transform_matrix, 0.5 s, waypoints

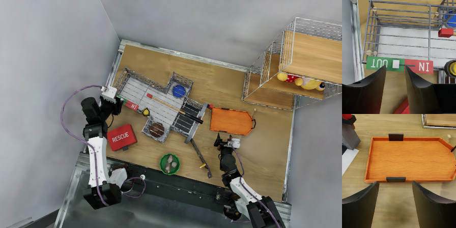R 326 -178 66, 96 8 -26, 8 -100 2, 60. L 359 403 197, 85 -15 -51, -16 -99 1, 33. Camera 172 93 1117, 19 4 -98, 23 -97 0
right matrix: 0.262 0.083 0.962 0.326 0.040 -0.996 0.075 -0.178 0.964 0.019 -0.264 0.066; gripper: 0.060
left matrix: 0.507 -0.163 0.847 0.359 -0.074 -0.987 -0.145 0.403 0.859 0.011 -0.512 0.197; gripper: 0.033

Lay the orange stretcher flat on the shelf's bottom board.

right matrix: 0.214 0.092 0.972 0.354 0.020 -0.996 0.090 -0.170 0.977 0.000 -0.215 0.060; gripper: 0.061
left matrix: 0.509 -0.159 0.846 0.359 -0.072 -0.987 -0.142 0.403 0.857 0.012 -0.514 0.197; gripper: 0.034
